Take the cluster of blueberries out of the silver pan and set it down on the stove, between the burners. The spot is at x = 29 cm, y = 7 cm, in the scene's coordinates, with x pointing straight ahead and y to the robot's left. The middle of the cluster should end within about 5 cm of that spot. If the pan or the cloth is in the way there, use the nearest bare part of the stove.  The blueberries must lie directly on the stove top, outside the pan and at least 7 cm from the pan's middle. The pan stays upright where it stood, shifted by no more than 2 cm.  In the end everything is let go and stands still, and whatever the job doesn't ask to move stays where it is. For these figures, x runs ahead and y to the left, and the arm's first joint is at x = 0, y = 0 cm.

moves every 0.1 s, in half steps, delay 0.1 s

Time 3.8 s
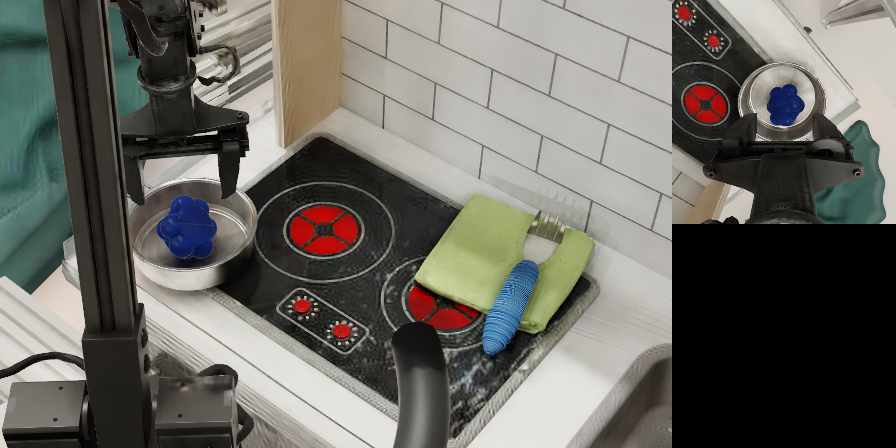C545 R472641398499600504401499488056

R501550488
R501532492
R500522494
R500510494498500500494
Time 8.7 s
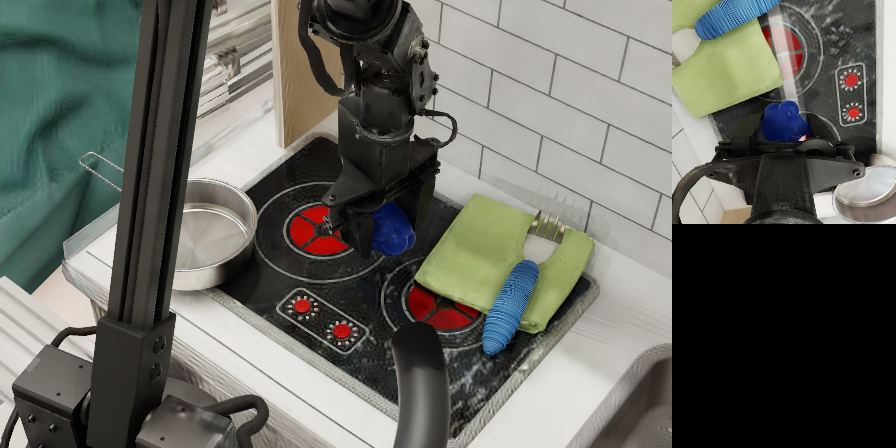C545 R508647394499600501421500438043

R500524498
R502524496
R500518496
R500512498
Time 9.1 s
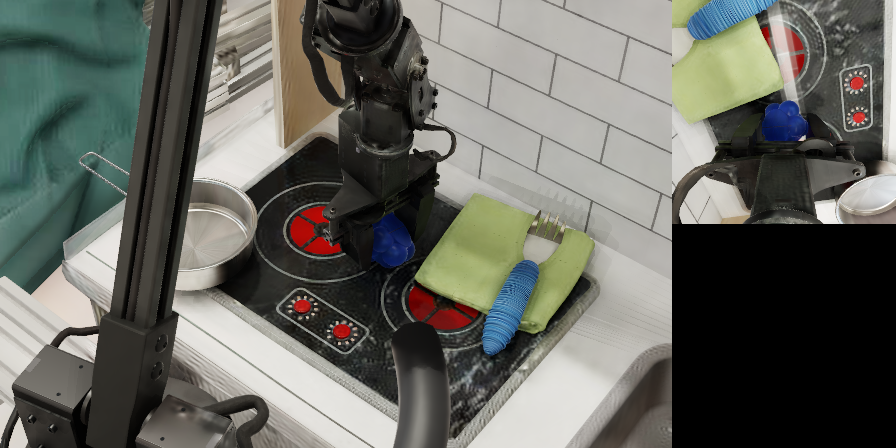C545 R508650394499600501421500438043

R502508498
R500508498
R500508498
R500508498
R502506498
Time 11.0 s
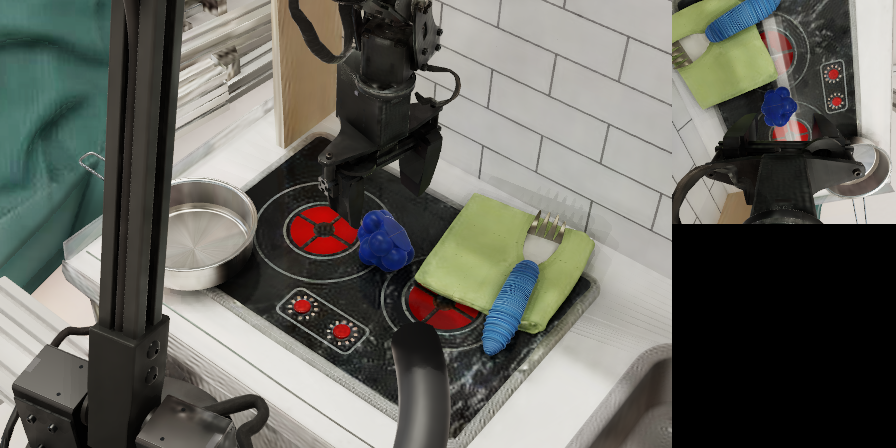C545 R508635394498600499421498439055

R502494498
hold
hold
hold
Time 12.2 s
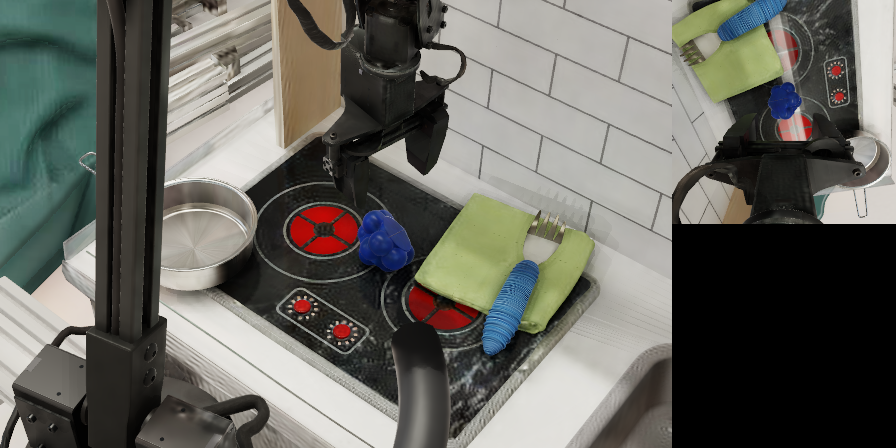C545 R508633394499600501421499439055

done
